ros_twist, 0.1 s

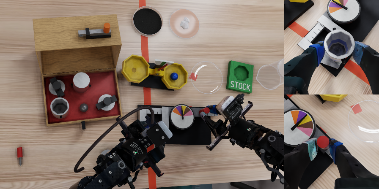R 276 -138 48, 53 47 -71, 67 -74 0, 16. L 224 0 55, 45 -64 -62, -82 -58 1, 40. Camera 152 207 873, 20 -20 -96, -4 -98 20

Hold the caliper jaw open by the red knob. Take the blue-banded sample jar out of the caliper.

right_twist: {linear: {x: -0.001, y: 0.003, z: 0.000}, angular: {x: 0.00, y: 0.00, z: 0.00}}
right_gripper: {position: 0.000}
left_twist: {linear: {x: 0.000, y: 0.000, z: 0.000}, angular: {x: 0.00, y: 0.00, z: 0.00}}
left_gripper: {position: 0.000}
